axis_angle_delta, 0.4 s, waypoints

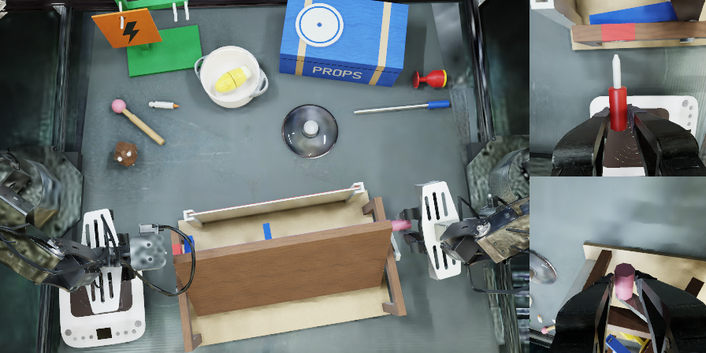R -72 -225 93, 22 24 -95, -96 -15 -26, 19. L -122 245 118, 5 -25 -97, -99 -14 -1, 16. Camera -163 12 949, 21 1 -98, -2 -100 -1

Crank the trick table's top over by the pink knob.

right position: 0.5 0.0 3.0; rotation: 0.99 -0.09 0.07 0.5; gripper: 0.7
left rotation: 0.45 -0.20 0.87 0.1; gripper: 0.0
